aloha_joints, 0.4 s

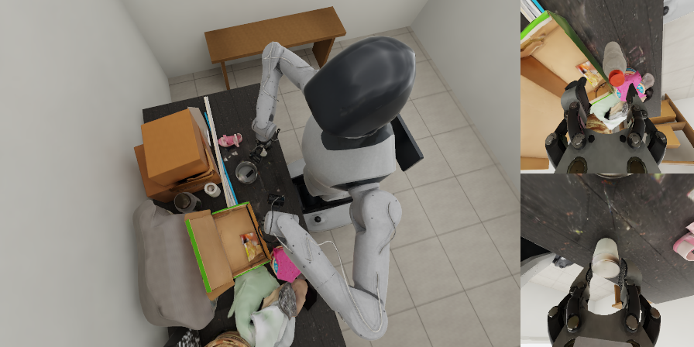R joints -20 -19 -9 -130 -24 24 70, 222 -242 77, -1 1 -100, 67 -74 -1, 47. L joints -10 -29 5 -128 11 -47 -78, 299 195 248, 3 -5 -100, -91 41 -5, 65. Camera 366 225 1170, -7 -29 -96, -97 26 0
[-0.172, -0.499, 0.080, -2.238, 0.200, -0.828, -1.354, 0.54, -0.349, -0.326, -0.151, -2.278, -0.419, 0.417, 1.217, 0.39]

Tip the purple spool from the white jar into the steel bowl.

[-0.064, -0.488, -0.013, -2.273, 0.545, -0.624, -0.963, 0.63, -0.298, -0.129, -0.023, -2.330, -0.124, 0.175, 0.973, 0.03]
